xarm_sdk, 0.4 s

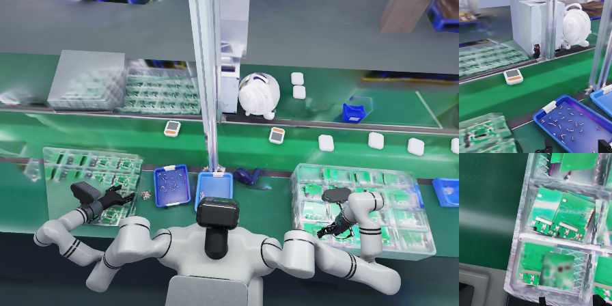R 152 -424 173, 0 4 -100, 23 -97 -4, 62. L 240 404 215, 74 -35 -58, -43 -90 0, 62. Camera -197 -40 1251, 54 3 -84, 8 -100 2
right.set_servo_cartesian([151.7, -424.5, 172.9, -178.0, -0.3, 13.2])
right.set_gripper_position(850)
left.set_servo_cartesian([240.5, 404.4, 215.3, -179.6, -54.3, -25.6])
left.set_gripper_position(850)

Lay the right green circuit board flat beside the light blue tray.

right.set_servo_cartesian([160.1, -410.3, 153.0, -177.1, -0.2, 2.0])
